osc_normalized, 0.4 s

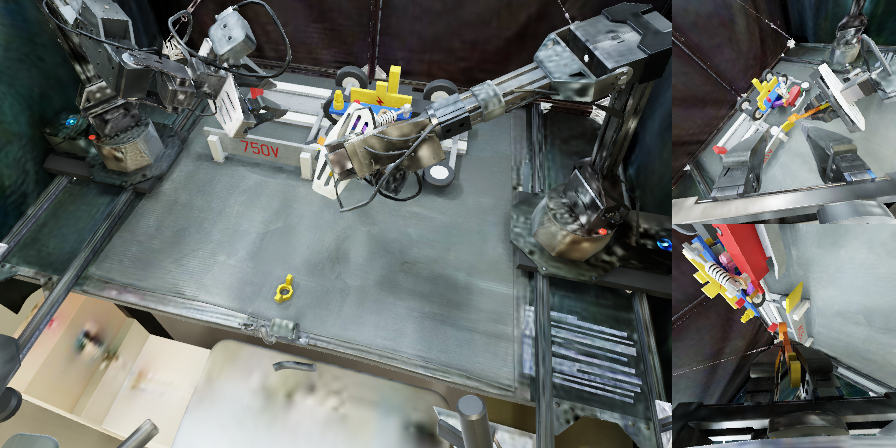R -24 -4 179, 67 37 -65, -74 29 -60, 8. L -46 73 286, 65 -59 -48, -75 -61 -26, 46. Camera -563 -161 708, 57 15 -81, 25 -97 -1

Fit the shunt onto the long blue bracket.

[0.229, 0.030, 0.085, -0.245, -0.601, 0.005, 1.00, 0.363, 0.077, -0.357, -0.138, 0.270, 0.140, -0.51]
